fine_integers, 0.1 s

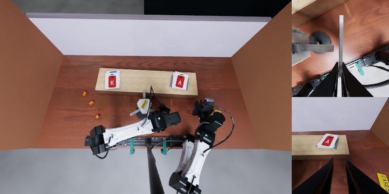R 247 -314 206, 93 -5 -37, -5 -100 1, 27. L 128 -58 180, 23 -11 -97, -46 -89 -1, 7. Camera 23 32 896, 34 -1 -94, 1 -100 1
24650,-31441,20585,25734,-523,17434,2737,12785,-5762,17957,29779,-7193,3855,672

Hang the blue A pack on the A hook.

24651,-31430,20587,25739,-499,17452,2772,12912,-5342,17817,29773,-7293,3871,0
